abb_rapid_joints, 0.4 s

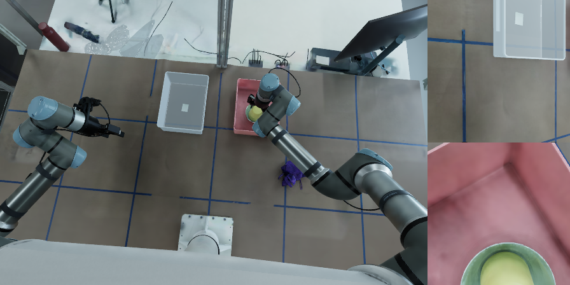R joints 51 -41 61 -80 117 80, 676 -236 81, 0 0 -100, -54 -84 0, 74. L joints -68 -91 -118 -111 -150 -52, 430 404 321, -2 -42 -91, -3 -91 42, 87. Camera 174 -28 1313, 24 1 -97, 6 -100 0
T_ROB_R: MoveAbsJ [50.9,-40.7,61.5,-80.2,117.1,79.7], vmax, fine, tool0;
T_ROB_R: g_MoveTo 73.5;
T_ROB_L: MoveAbsJ [-67.7,-91.4,-118.5,-110.5,-150.4,-52.3], vmax, fine, tool0;
T_ROB_L: g_MoveTo 87.2;

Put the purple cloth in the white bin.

T_ROB_R: MoveAbsJ [52.2,-45.5,75.8,-90.7,117.3,79.8], vmax, fine, tool0;
T_ROB_R: g_MoveTo 80.2;
T_ROB_L: g_MoveTo 87.6;
